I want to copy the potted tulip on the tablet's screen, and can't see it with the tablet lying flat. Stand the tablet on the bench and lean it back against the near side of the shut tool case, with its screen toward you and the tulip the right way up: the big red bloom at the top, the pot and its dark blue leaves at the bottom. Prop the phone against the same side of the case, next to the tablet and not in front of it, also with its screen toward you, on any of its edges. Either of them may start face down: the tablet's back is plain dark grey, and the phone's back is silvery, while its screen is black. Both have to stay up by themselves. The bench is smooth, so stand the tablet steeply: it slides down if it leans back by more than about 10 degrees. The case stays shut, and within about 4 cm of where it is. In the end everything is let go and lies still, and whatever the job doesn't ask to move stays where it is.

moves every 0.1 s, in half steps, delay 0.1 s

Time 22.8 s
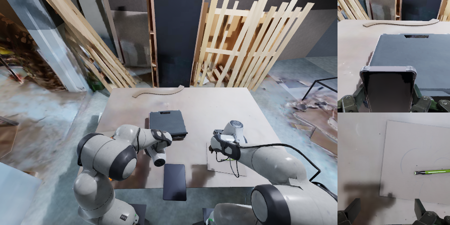C548 R593735360500600499600499496088e583603260 L476743407489548587599500513076e445612301

L492522527
L492518519
L494516513
L493516509e485510522
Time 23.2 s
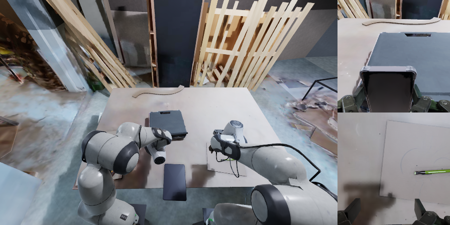C548 R593735360500600499600499496088e583603260 L476746411489549587599500513076e445615306

L495516505e483508520
L493516505
L492518503
L494518503
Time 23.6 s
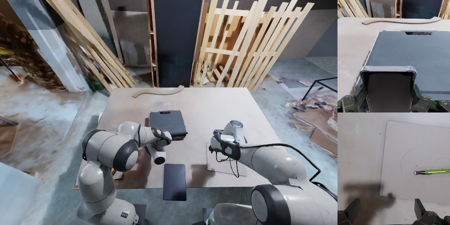C548 R593735360500600499600499496088e583603260 L476748411489549587599500513076e444616308

L497516504
L497516504
L497512504
L497512504e486508516
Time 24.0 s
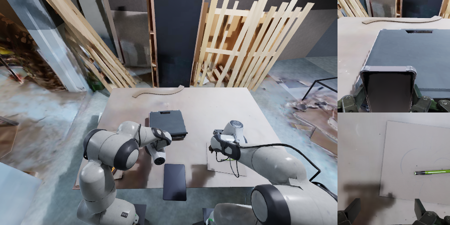C548 R593735360501600499600499496088e583603260 L475749411488549587599501513076e444616310

L497512504e486508516
L497512504
L496512503
L496512503
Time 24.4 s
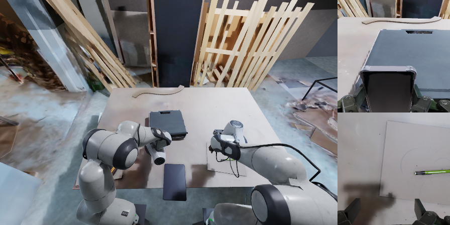C548 R593735360501600499600499496088e583603260 L475749411489548587599500513076e443616310

L496512503
L498512502
L498512500
L498512500
L498512500
L498512500
L498512500
L498508500
L498502500
L498502500496500501514
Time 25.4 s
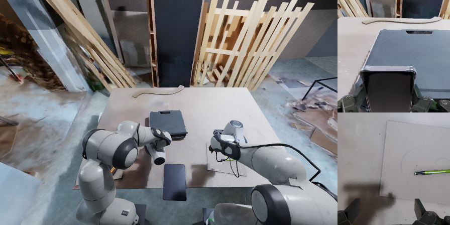C548 R593735360501600499600499496088e583603260 L475749411489548587599500513076e443617310

L498502500496500501512
L498502500496500501512
L498502500496500501509
L496506497
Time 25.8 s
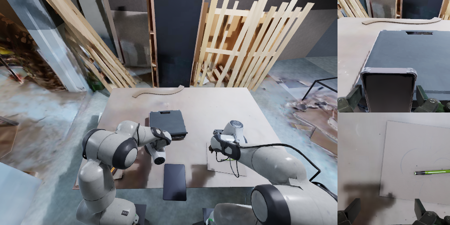C548 R593735360501600499600499496088e583603260 L475749412489548587599499513088e443617310

L495508495
L497508494
L499506494
L501506494
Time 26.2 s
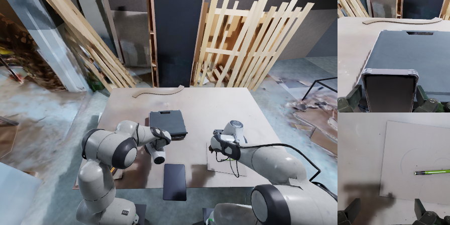C548 R593735360501600499600499496088e583603260 L475749412489548587599499514088e443617310

L501506494
L499506494
L499504490
L500498484
L499494480
L499490474
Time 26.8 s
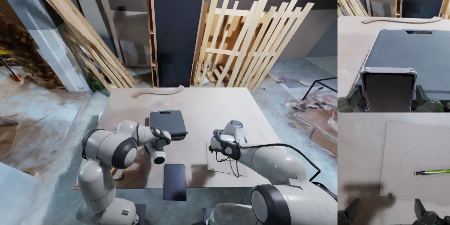C548 R593735360501600499600499496088e583603260 L476749412489549587599499513088e443617310

L497482462
L495474450e490474457
L494458428e491462431
L492444410501496504500
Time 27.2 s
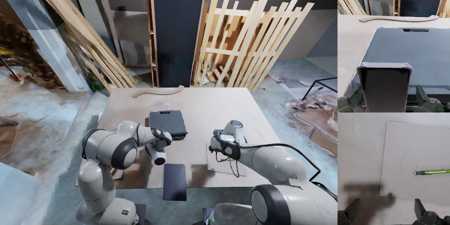C548 R593735360501600499600499496088e583603260 L478749409491550586599498511088e443616309

L493436398502496512500
L495436390504498518500
L495442400506500517500
L501452401509502525500
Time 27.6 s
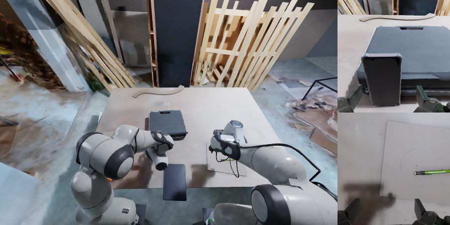C548 R593735360501600499600499496088e583603260 L481745398491551586599501510088e443612301

L507462400510504531500
L511470402511504535500
L517474399511506537500
L517476399511506539500
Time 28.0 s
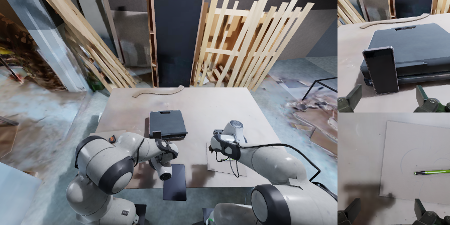C548 R593735360501600499600499496088e583603260 L486742385489547588599513506088e446609293

L514476405511506537500
L514476405513506539500
L514478405511506539500
L514482409511506539500
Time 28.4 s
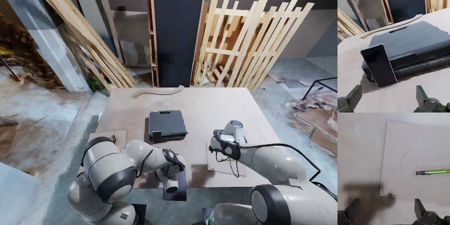C548 R593735360501600499600499496088e583603260 L493740372486540591595530501088e450609290

L514490407509506539500
L512498406509506539500
L510506406507504537500
L507510404507504539500
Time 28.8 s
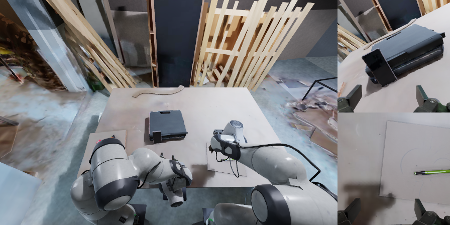C548 R593735360501600499600499496088e583603260 L499738360486533594589545497088e455610288

L507512402507504539500
L507512404505504540500
L509514404505504540500
L509514402507504539500
